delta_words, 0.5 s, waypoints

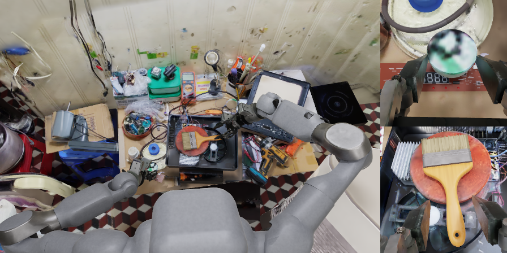R 129 1134 502, -64 77 -7, -12 -1 99, 49. L -177 1269 371, 20 86 48, 93 -1 -37, 53. Camera 1322, 1 90 43, 100 -1 0

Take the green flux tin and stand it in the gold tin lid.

R left 12 down 34 away 3 tipaway 0 close 1 L right 10 down 19 away 28 tipaway 5 tipright 2 close 13
